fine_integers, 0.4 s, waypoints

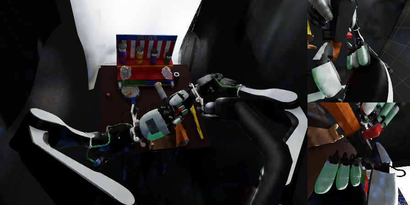R 356 -49 144, 2 86 51, -1 -51 86, 29, tips 45 99 68, 47 45 73, 21 76 6, 35 73 -11, 48 72 -25. L 288 -60 144, -1 -88 -48, 0 -48 88, 36, tips 31 -102 74, 31 -39 76, 20 -73 13, 36 -71 1, 49 -73 -16. Camera -34 159 800, 52 -20 -83, -16 -98 13
35597,-4913,14368,219,15479,27141,2861,4547,9883,6844,4733,4531,7260,2148,7600,560,3456,7350,-1056,4802,7246,-2504,28828,-6044,14424,20706,-107,-128,3568,3074,-10153,7383,3146,-3884,7632,1993,-7308,1334,3573,-7147,133,4885,-7278,-1585

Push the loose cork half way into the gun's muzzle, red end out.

32894,-5922,14296,-3254,19823,26754,0,4548,9877,6842,4733,4533,7259,2148,7599,559,3456,7350,-1056,4808,7247,-2498,34556,4358,14235,23121,2809,-2842,4198,3074,-10149,7382,3146,-3889,7630,1995,-7308,1337,3573,-7147,132,4885,-7278,-1586
